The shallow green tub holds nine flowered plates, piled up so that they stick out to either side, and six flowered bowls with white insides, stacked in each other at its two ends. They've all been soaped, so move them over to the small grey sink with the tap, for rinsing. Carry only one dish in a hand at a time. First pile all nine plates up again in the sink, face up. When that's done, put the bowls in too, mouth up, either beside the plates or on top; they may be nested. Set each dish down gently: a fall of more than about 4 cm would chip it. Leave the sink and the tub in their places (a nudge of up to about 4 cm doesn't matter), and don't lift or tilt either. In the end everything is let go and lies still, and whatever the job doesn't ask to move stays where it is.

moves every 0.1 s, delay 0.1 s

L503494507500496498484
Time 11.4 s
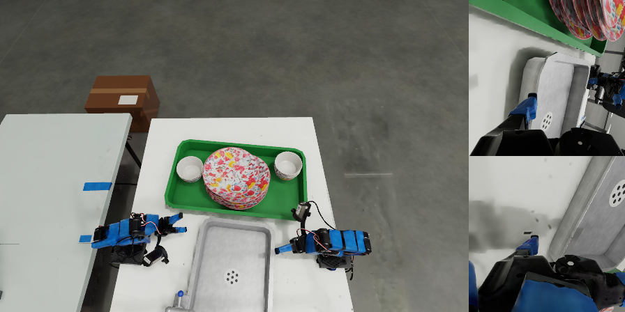C558 R538722299448586500582549529116 L460709313580558513443581488116

L506488514501493496484
L510484523502489495460
L513481529502487494469
L510487523501490497480
L510491524502490497467
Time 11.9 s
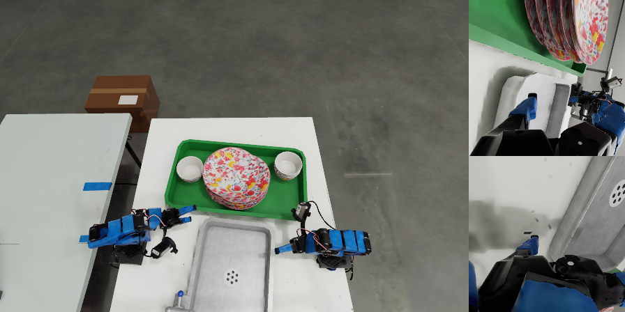C558 R538722299448586500582549529116 L464703322581552527452585481073

L513489531503488495471
L510491528502489496481
L508495527502490497482
L508496528503491497485
L506498527503491497490
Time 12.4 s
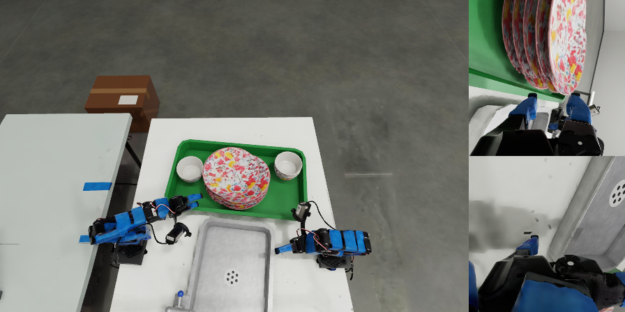C558 R538722299448586500582549529116 L468699334579545541462589476036

L505498521502493498500
L504499517502495499500
L503499515503496498500
L502500513502496499500
L501500511502497500500
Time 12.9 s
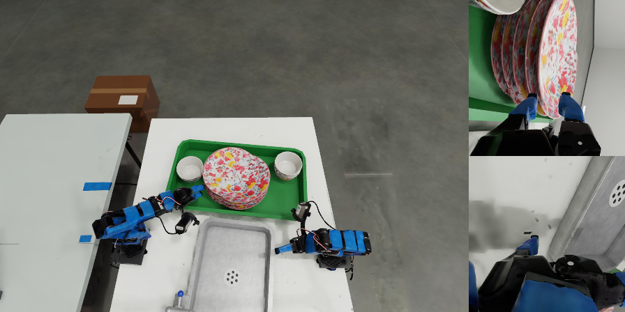C558 R538722299448586500582549529116 L470699342577541550468591474030

L501499510502498499500
L502499510502497499500
L502499510502497499500
L501499509502498499500
L501499506
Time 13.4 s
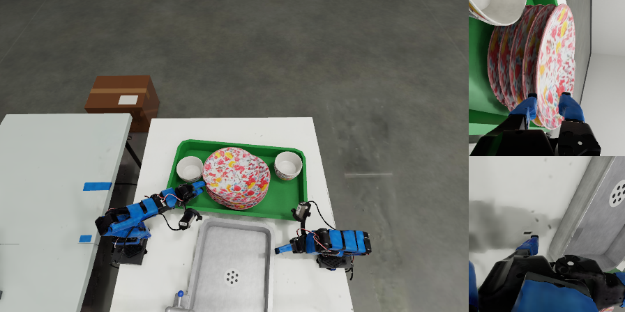C558 R538722299448586500582549529116 L471700346575539553470592474030

L500498504
L500497503
L501497503
L500498503
L500498502
hold
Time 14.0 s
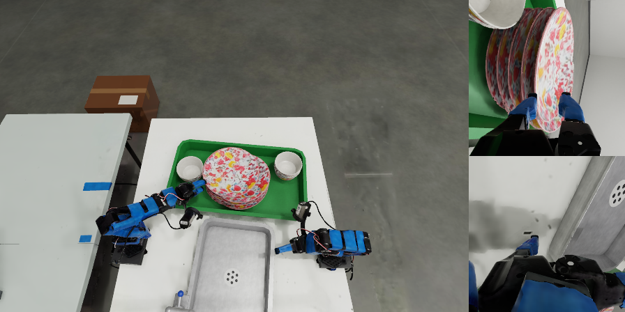C558 R538722299448586500582549529116 L471699347575539554471592475030

hold
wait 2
L502506503499500502500
L504512505497500505500
L505512504498500504500
L504509502
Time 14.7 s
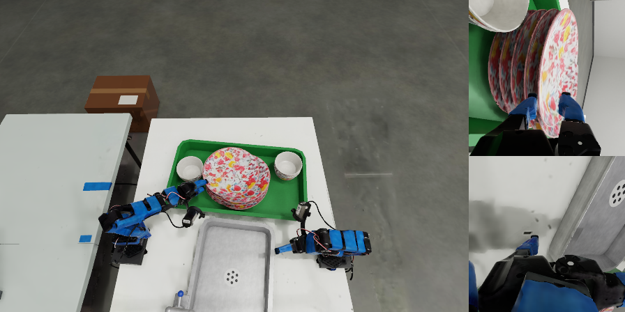C558 R538722299448586500582549529116 L472702349573543554467590473030

L506505503499500500495
L508503505499500500495
L510503506500500500487
L509504505500500500489
L505503503499500500477
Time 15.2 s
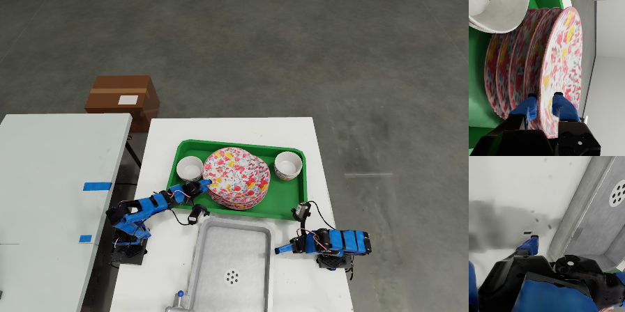C558 R538722299448586500582549529116 L476704351573543554467590473018

L502501501499500500482
L500500499500500500492
hold
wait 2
L500497499
L500492499
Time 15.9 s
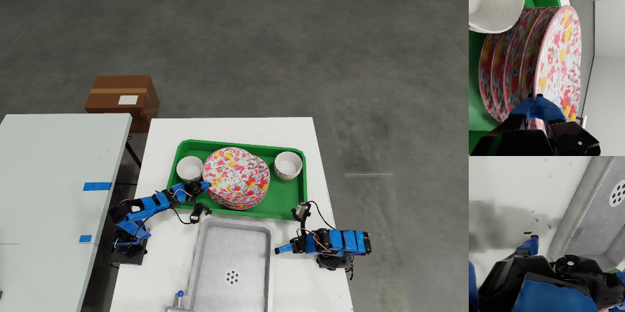C558 R538722299448586500582549529116 L477704352573542554467591474002

L500487499501500499498
L500482500502500498498
L501475500504501496498
L501468500505501494498
L502466500505501495499
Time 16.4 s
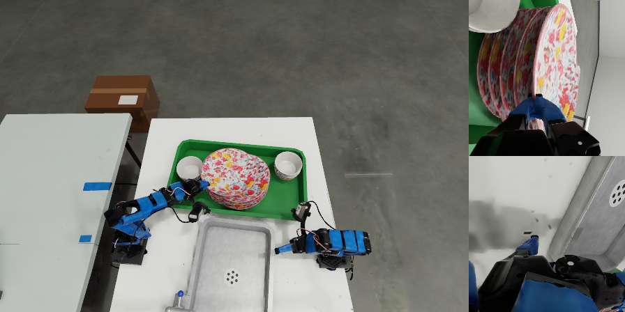C558 R538722299448586500582549529116 L475700351572546553464589472002

L503460501505501494499
L503466502506500493499
L503478501505500493499
L502486500504500495499
L502486500504501495499
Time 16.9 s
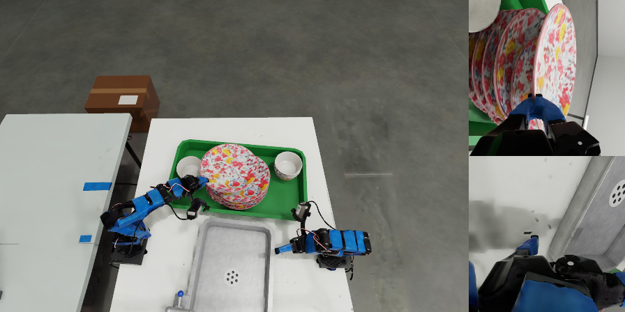C558 R538722299448586500582549529116 L476694351572544553465590473002

L502486500504500495499
L502487500503500495499
L502488500503500496499
L501492501502500497499
L501495500
L500497500
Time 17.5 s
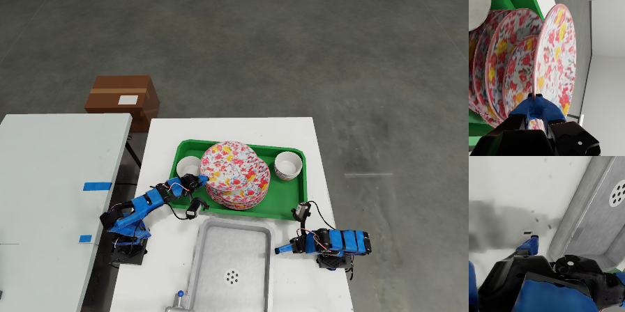C558 R538722299448586500582549529116 L476691351574540554468592475002

L500498500
hold
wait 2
R498498502500502501494 L496496491500502501499
R497495505499505502494 L494491480500505501499
R495491508499508504484 L492494469499508502499
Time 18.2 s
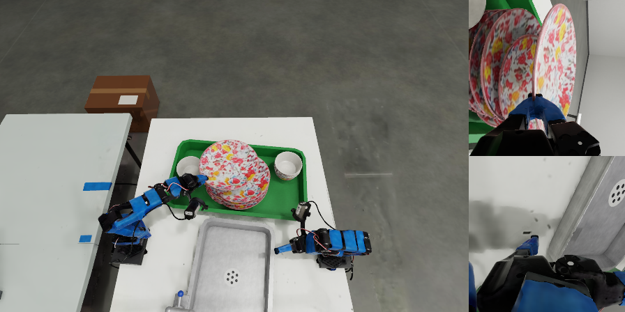C558 R538722300447585501582550528111 L475686349576537553471593478002

R493489510499510505488 L490500464499511504499
R494491509499509504492 L491501468499510504499
R494490511499510504484 L492503467499511504499
R492487513498511505485 L492507464499513505499
R493489512498511504490 L493509467499513505499
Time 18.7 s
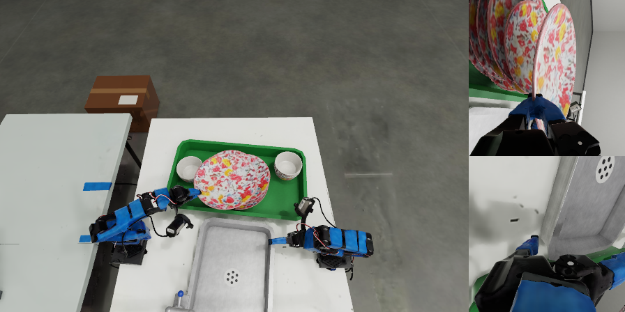C558 R534716304441580508580558514087 L471685332583540538463591483002

R493489514499511505483 L494510467500514505499
R491486518499513506485 L494513465500516505499
R493489514499511505490 L496513472499513505499
R494490515499511505484 L498514473500513506499
R491486521499514507485 L498516467500517506499
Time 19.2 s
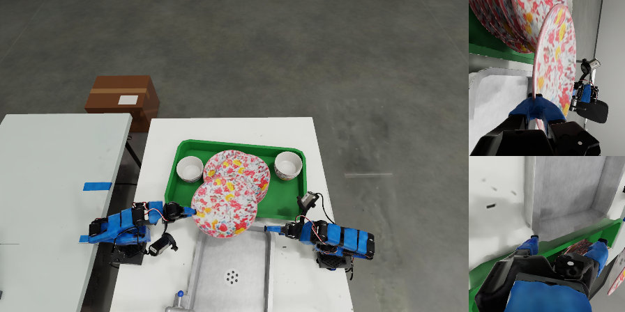C558 R530710311435574518575566499066 L469687317588543519458590492002

R494490515499510504490 L498514476500512506499
R495491516499510504483 L499514477501512506499
R492487523499513507485 L500516469501516506499
R492486528499515508478 L501519462502520507499
R493487528499515508486 L503519462502519507499
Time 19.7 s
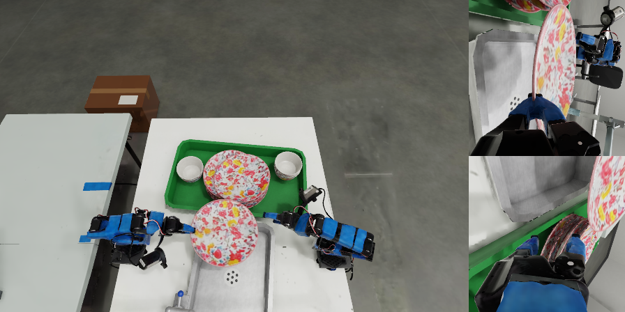C558 R526704321432567531565574483039 L470691302588547495454588506002

R497492518499510504492 L502517477502512506499
R498494518500509504500 L502519477502511507499
R496491524500511506500 L505520471502514506499
R497492521500510505500 L503520472503513507499
R499495518500508504500 L503521476503511507499
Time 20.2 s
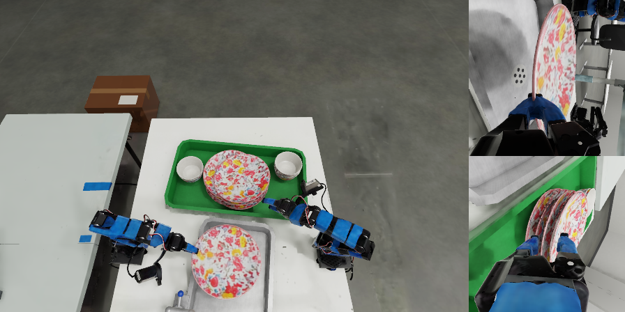C558 R524699331432560542554580473031 L472698288582552477451585519002

R500495517500508504500 L505520476502510505499
R500496516500507504500 L505519477502509504499
R499497513500506503500 L503517482503507504499
R500498510500504502500 L502515487502505503499
R501498508500503502500 L502513489502504503499
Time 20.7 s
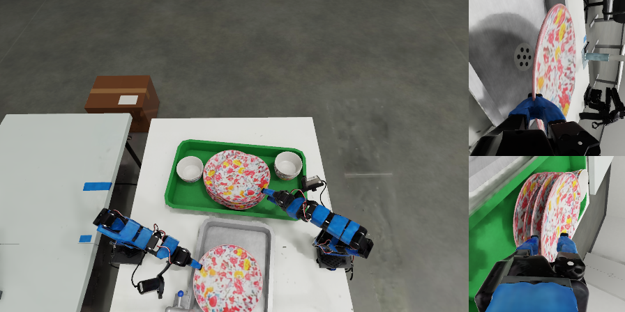C558 R524697338434556549547583468031 L475704279578554468452584526002

R501497506500503502500 L501513492502503503499
R500498505 L500512493502503503499
R500499505500502501500 L500510494502502502499
R500498506 L500510494502503502499
R501498505500502501500 L500509494501502502499
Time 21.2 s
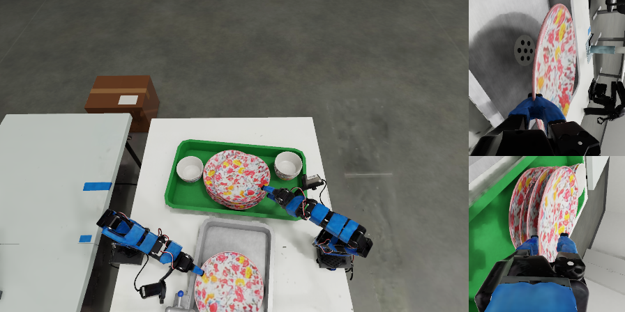C558 R524697339434555551545583467031 L476707276576555466452583528002

R501499504500502502500 L500510495501502502499
R500499504 L499508497
R500500502 L498505498
L498505499
R501500502 L498505499
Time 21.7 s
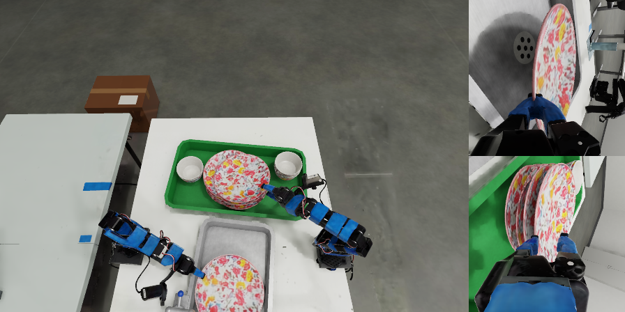C558 R524696340434554552543584467031 L476708275575555464453583529002

R501500502 L499504499
L499505500
L499503500
L499502499
hold
hold
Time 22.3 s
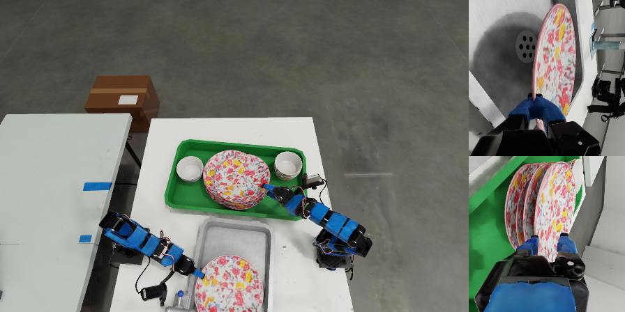C558 R524696341434554553543584467031 L476709274574557464452582530002

hold
hold
R498507501497500497500 L501507500501500502499
R497514501496500495500 L502514499502501502499
R497512502498500497500 L501514499
R497508502 L499511500
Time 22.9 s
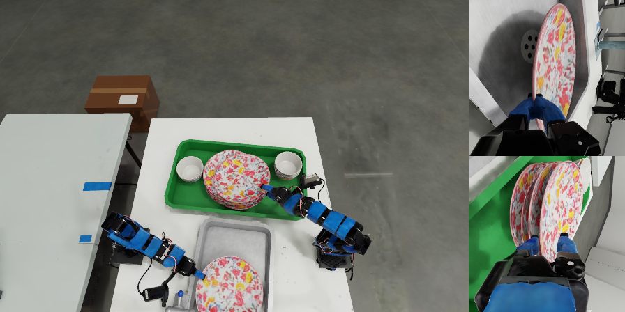C558 R523699341436558551545582464031 L477713274573558465451581531002

R495507504499500499495 L499512500
R493505505500499499495 L498515501
R492505506500499500487 L496513502502500503514
R492504507500500500489 L495508502501500503513
R495503504500499499477 L496507502504500508526
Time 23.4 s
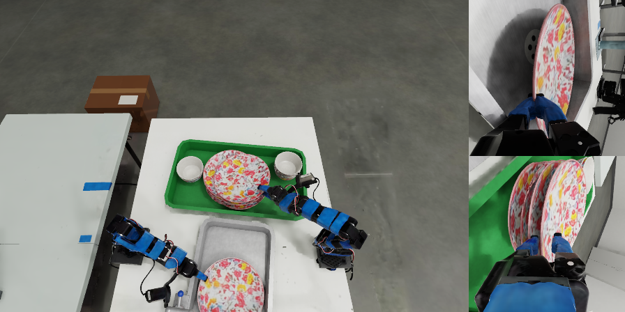C558 R520703344437559550546581463018 L477715274575556464453583530012

R498500501500499500482 L496509502508500514518
R499495500501500501492 L498507501508500516511
R500492499 L497506501508500515500
R500484499505500506500 L494506503508500515500
R501481499507500510500 L492508504509500517500
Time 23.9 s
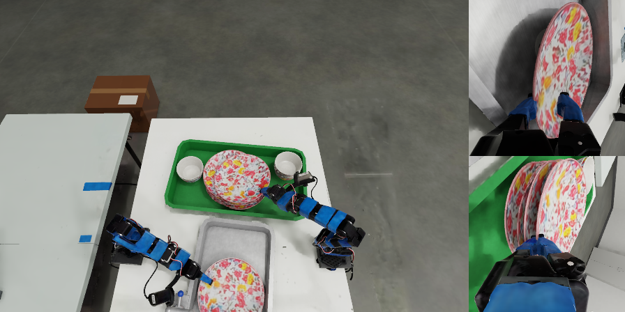C558 R520702344437559550546581463002 L477717274562573471437568538029

R501470499510501514499 L487502506506500511500
R500464499512500516499 L483498508503500505500
R499468500511500513499 L485500507502500503500
R499481500506500507499 L484503508502500504500
R499490500503500504499 L484499508501500502500
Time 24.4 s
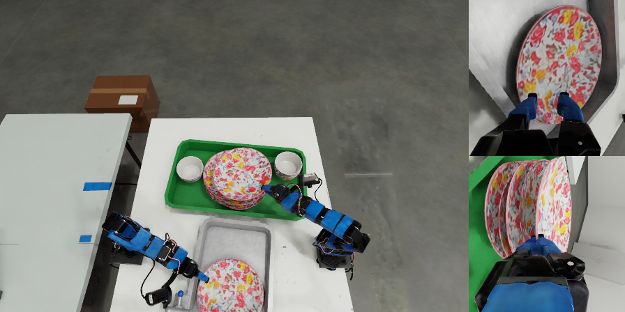C558 R520694344430544556533590471002 L473713275557578473433563540029

R499490499503500504499 L487501507502500503500
R499490500503500503499 L488503506501500502500
R499489500503500504499 L488502506500499501500
R499489500504500504499 L489503506500499501500
R499491500503499503499 L490503506500499501500
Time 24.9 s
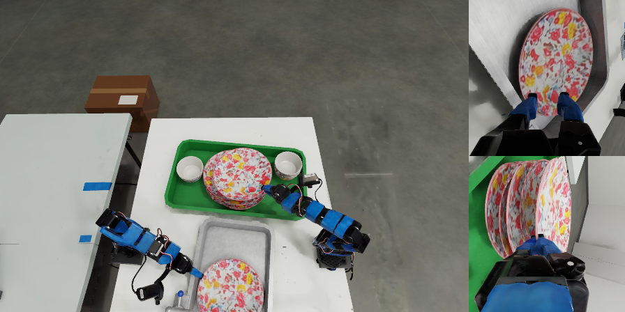C558 R520693344430543557532590471002 L470708277562573471437568538029

R499494500 L490504505500500502500
R499496500 L490504505500500502500
R499498499 L490505505500499502500
R500498500 L491507505501499503500
R500498500 L493510504502499505500
